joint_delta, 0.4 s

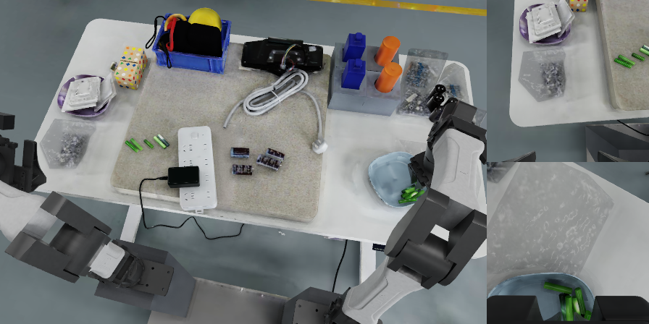R joints -17 111 89 -58 17 40, 355 -379 45, 10 -33 -94, -86 -50 9, 15. L joints 75 80 83 -85 33 72, 115 467 173, 56 -1 -83, 1 -100 1, 73. Camera -59 -45 873, 41 10 -91, 23 -97 0

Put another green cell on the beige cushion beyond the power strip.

R501537499498500501500
